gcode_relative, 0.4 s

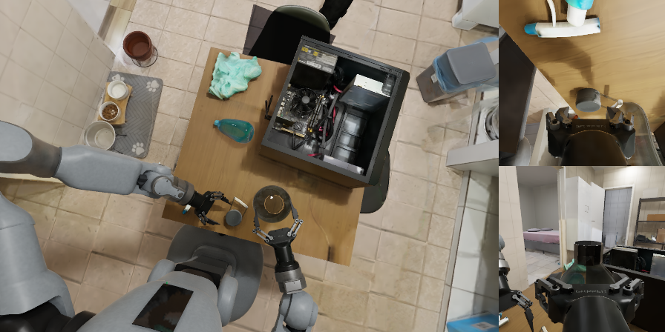R 336 -173 236, 89 43 -14, 44 -90 2, 102. L 256 -29 54, -20 -68 -71, 96 -28 1, 79. Camera 325 -105 1015, 13 3 -99, 25 -97 0

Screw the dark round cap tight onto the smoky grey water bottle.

T1 G91 G1 X0.4 Y0.0 Z-1.4 A0.3 B0.4 C0.0 S98.7
T2 G91 G1 X-8.2 Y-30.3 Z-30.8 A0.0 B-0.1 C0.0 S74.3
